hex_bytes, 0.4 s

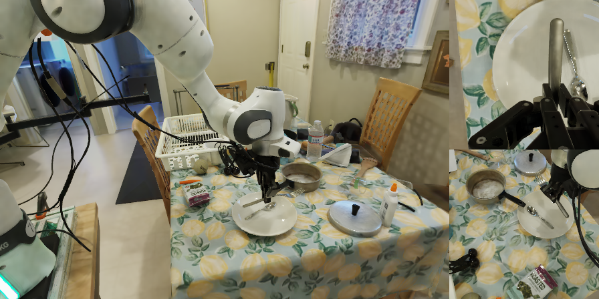R 104 485 627, 0 100 -1, -26 1 97, 13. Camera 591, -3 44 90, 100 6 0

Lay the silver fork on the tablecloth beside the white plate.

800806804800800800FFF
